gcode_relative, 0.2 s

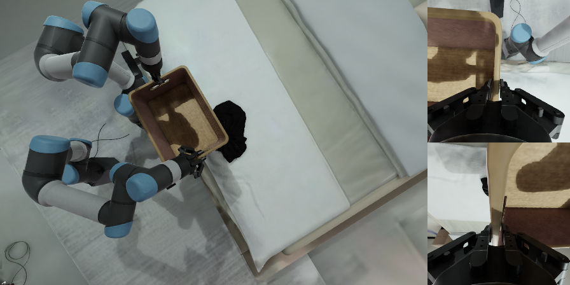R 549 299 833, 23 58 -79, -93 36 0, 16. L 210 433 829, -7 -20 -98, -93 36 0, 14. Camera 598 327 1587, -6 6 -100, 79 61 -1

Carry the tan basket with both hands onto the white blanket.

T1 G91 G1 X-6.1 Y8.5 Z-1.4 A0.0 B0.0 C0.0 S0.3
T2 G91 G1 X-6.5 Y8.6 Z-1.1 A-0.1 B-0.1 C-0.2 S0.2
